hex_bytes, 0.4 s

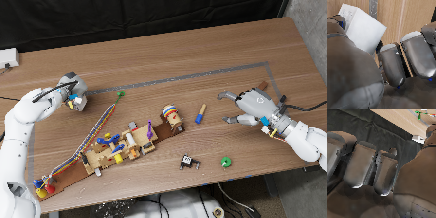R 203 907 481, -52 78 33, 24 51 -83, 57, tips -69 -129 234, -66 -198 235, -30 -145 134, -9 -147 131, 10 -153 122. L -346 1037 590, -46 87 17, 34 0 94, 51, tips -66 138 225, -66 202 227, -30 153 127, -9 155 123, 10 161 115. Camera 1131, 0 88 47, 100 0 0

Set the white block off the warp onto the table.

8008008008008008005F68008008008008008008008008008008008008008008007FF7FD8CC8177FD7DFF39800800800800800800800800800800800800800800800
